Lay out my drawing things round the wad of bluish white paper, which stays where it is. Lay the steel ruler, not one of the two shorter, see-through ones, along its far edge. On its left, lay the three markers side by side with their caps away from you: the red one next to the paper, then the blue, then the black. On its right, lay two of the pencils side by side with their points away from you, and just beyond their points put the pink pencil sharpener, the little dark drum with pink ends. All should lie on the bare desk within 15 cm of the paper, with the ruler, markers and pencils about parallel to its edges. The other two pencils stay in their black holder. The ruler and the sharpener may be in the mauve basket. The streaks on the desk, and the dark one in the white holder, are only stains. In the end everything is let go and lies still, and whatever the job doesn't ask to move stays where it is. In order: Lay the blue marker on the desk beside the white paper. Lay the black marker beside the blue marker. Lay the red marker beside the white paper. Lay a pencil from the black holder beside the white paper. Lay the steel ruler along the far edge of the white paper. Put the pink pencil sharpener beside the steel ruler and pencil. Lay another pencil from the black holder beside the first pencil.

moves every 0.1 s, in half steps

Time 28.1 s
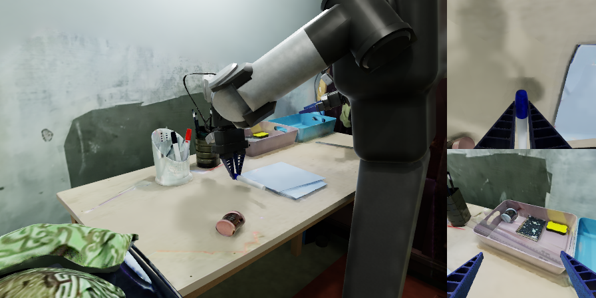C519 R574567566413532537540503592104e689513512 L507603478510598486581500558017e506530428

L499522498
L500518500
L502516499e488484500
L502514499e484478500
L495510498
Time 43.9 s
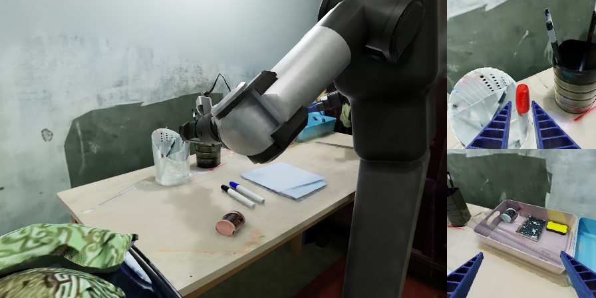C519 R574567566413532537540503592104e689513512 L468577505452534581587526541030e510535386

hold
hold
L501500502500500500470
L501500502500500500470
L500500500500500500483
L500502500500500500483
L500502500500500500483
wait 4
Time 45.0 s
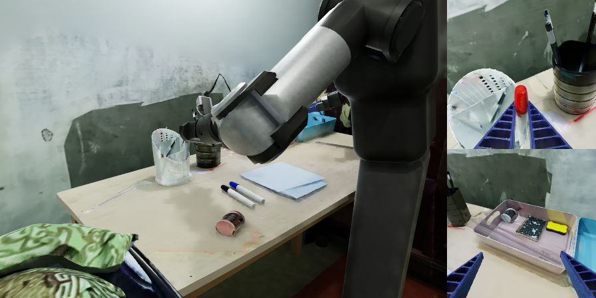C519 R574567566413532537540503592104e689513512 L468577506452534581587526541017e510534386

R487500493501496502460 L504472507
R474500487501492502460 L509444516
R468498484503488501460 L514424524
R478500489503492501460 L512448516
R478500489502492503473 L509448516
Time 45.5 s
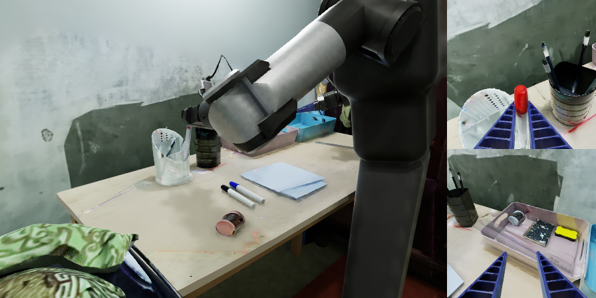C519 R568567563410530532534502594036e687514516 L470565509452534581587526541017e505529388

R473500485502490503490 L510438517
R469500485503488501500 L514424524
R478500489503492501500 L510448517
R471498484502490503500 L516462507495500496490
R457500476502486503500 L523470501487498489490
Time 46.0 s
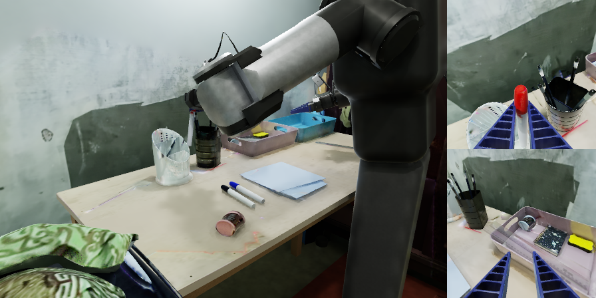C519 R561566559407527524525502597031e684516522 L473554512452539579588524541017e500523392

R450498476505482504500 L536494494481498483490e484480525
R450498476505482504500 L541528479477496479490e489490522
R450500476505482504500 L543538474475494475490
R450500473505482504500 L543538474473494476490
R451500475504484503500 L541538475473496476490
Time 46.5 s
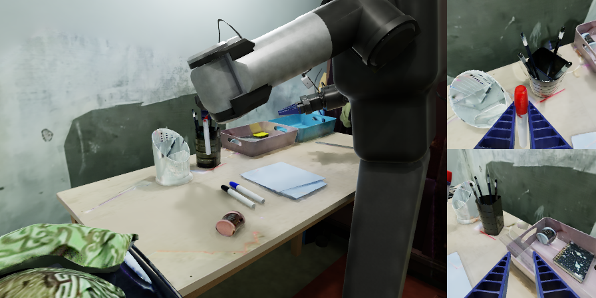C519 R549566553403523511511499599031e677519532 L483561506459563566590515541017e497519398

R450498476503484505500 L541540475473496476490
R450498476503482505500 L538540474473492476490
R451500475505482504500 L540542473473492476490
R451500475505484504500 L538542474471492477490
R451500475503484505500 L539542471471492477490
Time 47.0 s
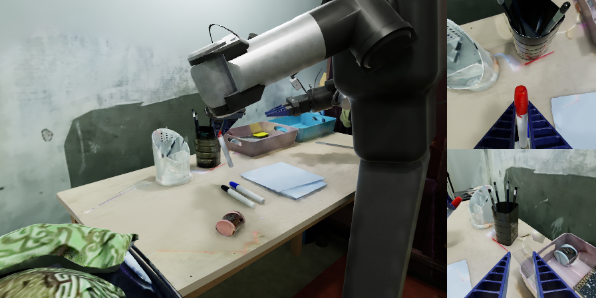C519 R536566547402519497496496600031e666521541 L494573498473586544590505544017e496518407

R450498476504482507500 L540542473471492477490e509514541
R451500477506482506500 L537544472469492478490e510512542
R452500476505484504500 L538542474470490480490
R451500475503484505500 L536542470470490480490
R450498473502484508500 L540544469469490478490
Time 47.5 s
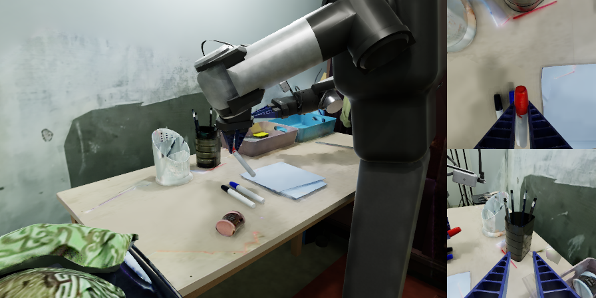C519 R523565540403514482481493598031e653523549 L505585490490598516586500551017e498521418

R450500476504484507500 L536542470469490481490
R450500476504484507500 L539544471469490481490e507488544
R450500476504484507500 L538544470469490481490e506484543
R471500484502490503500 L514524483482494492490
R474500487502492503500 L509526491490498494490
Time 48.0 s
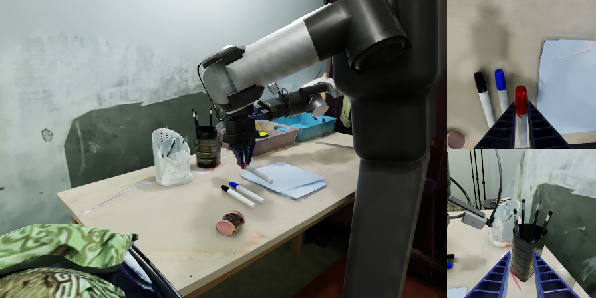C519 R511565534405508469468489594031e638524553 L514596483507599491582500557017e501521429

R470500483503490505500 L510534490490498494490
R468498484502490503500 L514536488490496494490e506498515
R475500489502492503500 L506530494495498496490e500492509
R481500490502494503500 L495524498
R485502490501494502500 L499520498
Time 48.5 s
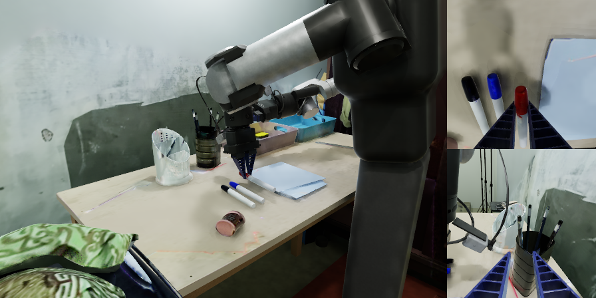C519 R505565531408506462462486591031e630525553 L516604482510598486581500559017e503522431

R486500492 L502518499
R490500494501496502500 L499514498
R492500493 L499512498
R491502496 L500512500
R492500493501496502500 L502512499e498492505
